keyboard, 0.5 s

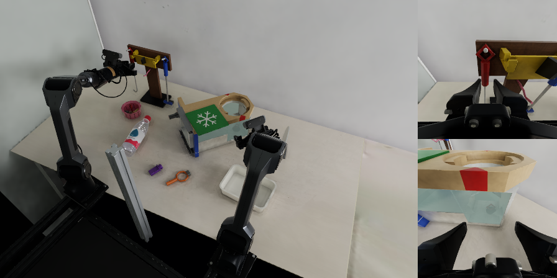R 160 918 836, -37 52 77, 90 -1 44, 99. L -359 785 1144, 40 29 87, 91 -1 -41, 25. Camera 993, 0 75 66, 100 0 0

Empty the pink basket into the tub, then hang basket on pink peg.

L> a25 f26 s55 k1 e7 j1 z33
